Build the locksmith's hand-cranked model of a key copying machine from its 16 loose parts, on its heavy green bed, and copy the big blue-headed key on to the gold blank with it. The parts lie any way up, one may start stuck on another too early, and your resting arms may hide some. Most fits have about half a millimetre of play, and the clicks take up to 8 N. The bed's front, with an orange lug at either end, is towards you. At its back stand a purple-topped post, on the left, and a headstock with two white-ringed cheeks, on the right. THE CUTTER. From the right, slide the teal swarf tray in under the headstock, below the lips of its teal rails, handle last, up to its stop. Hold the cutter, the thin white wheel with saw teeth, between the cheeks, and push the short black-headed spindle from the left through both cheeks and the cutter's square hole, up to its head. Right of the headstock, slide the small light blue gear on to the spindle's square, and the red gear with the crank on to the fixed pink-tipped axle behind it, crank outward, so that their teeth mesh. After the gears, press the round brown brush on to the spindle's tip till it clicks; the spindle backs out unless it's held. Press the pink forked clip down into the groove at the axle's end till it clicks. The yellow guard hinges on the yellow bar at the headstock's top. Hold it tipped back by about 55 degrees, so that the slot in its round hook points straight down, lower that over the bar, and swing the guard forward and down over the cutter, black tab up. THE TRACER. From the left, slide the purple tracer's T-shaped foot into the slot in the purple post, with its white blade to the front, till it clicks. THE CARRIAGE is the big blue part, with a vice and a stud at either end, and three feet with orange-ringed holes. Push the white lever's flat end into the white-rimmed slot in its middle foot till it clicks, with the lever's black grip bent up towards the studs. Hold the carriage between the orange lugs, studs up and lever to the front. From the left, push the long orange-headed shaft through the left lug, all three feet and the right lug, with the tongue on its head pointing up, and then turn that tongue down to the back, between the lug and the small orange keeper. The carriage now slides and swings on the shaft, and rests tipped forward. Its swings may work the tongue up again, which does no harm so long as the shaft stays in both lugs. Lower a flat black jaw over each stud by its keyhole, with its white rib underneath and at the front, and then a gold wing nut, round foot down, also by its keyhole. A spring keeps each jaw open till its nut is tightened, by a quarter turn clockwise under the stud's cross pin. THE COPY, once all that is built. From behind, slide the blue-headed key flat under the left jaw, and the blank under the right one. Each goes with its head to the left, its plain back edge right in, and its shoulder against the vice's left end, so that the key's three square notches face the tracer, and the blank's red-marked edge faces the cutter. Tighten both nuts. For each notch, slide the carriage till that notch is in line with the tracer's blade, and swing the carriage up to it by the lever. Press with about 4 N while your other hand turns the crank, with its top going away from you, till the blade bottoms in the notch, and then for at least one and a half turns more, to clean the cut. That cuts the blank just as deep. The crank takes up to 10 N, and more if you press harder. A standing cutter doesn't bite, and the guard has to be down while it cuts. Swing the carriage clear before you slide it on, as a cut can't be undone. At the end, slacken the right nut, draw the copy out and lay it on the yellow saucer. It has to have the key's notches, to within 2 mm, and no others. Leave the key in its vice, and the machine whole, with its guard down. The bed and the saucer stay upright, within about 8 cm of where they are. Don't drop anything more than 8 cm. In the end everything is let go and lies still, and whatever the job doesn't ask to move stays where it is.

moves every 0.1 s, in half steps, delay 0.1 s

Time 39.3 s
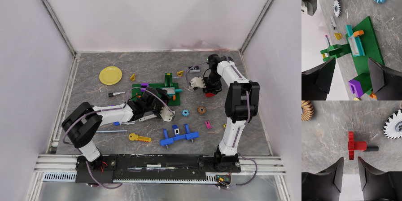C561 R579726388496600500489500599032 L510714371572553544471581449070

R498516499
R500506500
hold
hold
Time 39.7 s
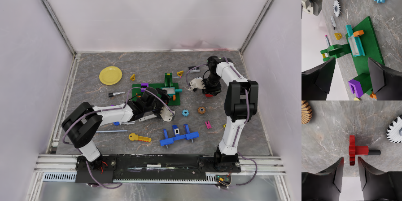C561 R579729388496600498489501599032 L510714371572553544471581449070

hold
R498496499
R498496499
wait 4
R499496502500502500468
R499496502500502500468
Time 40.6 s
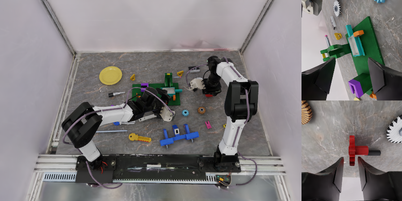C561 R579729388495600498489501599027 L510714371572553544471581449070

R499496502500502500479
R499496502500500500491
R499496502500500500491
R499496502500500500491
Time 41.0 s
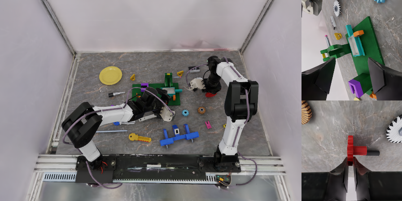C561 R579729388495600499489501599010 L510714371572553544471581449070

hold
hold
hold
hold
hold
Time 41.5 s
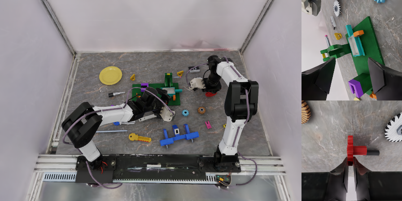C561 R579728389495600499489500599010 L510714371572553544471581449070

hold
hold
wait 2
R496476498
R494450498
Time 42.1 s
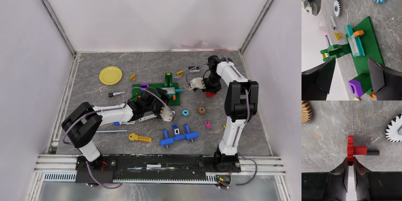C561 R579728389495600498489501599010 L510714371572553544471581449070

R498438506508510492491
R502436510514518487491
R507458509521530481491
R512470512529538478491
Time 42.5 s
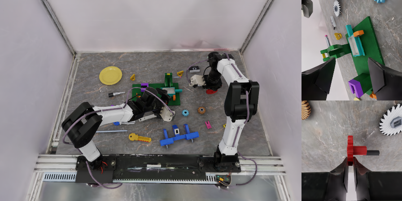C561 R579723390497600500493499600010 L510714371572553544471581449070

R516478518536544476491
R520488519542548477491
R520492526546548478491
R517490527550548480491
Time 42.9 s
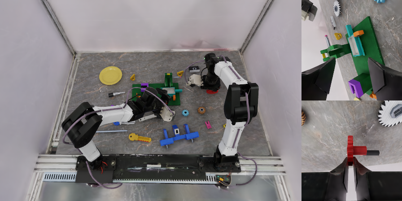C561 R579723389507599508510491599010 L510714371572553544471581449070

R515484530554548481491
R515480532555548484491
R513476531558550486491
R513476530557550487491
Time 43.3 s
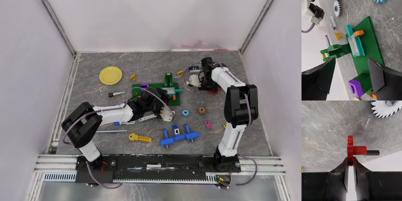C561 R580726390517596520527475593010 L510714371572553544471581449070

R511476524559550490491
R511472524562548492491
R510470522563548494491
R510468522565548495491
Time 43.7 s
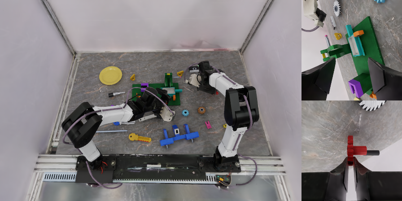C561 R581728389526591532543459581010 L510714371572553544471581449070

R508466523566548498491
R508466523567548500491
R507464518566546502491
R508462517568546503491
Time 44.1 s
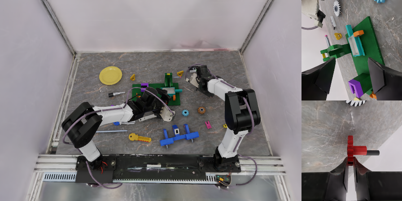C561 R581729389534583543556445562010 L510714371572553544471581449070

R507460514570546504491
R507458514569546506491
R505458513570544508491
R508456512572544509491
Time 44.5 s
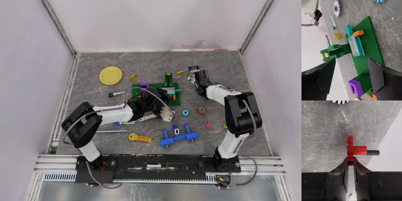C561 R581729387541575553566436540010 L510714371572553544471581449070

R508456508571544511491
R508454506573544512491
R507452505573542513491
R507452503574542514491
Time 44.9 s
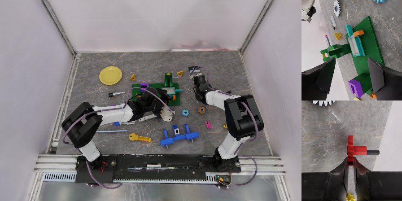C561 R581729385547565560573433515010 L510714371572553544471581449070

R509452499574542516491
R507454499574540516491
R506468501565536515491
R504478502555530513491
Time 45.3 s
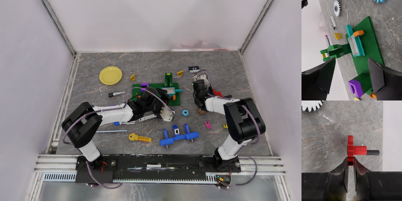C561 R580729383552554566577437490010 L510714371572553544471581449070

R504484506548524510491
R504490506537518505491
R504496506530516502491
R504500506522512500491
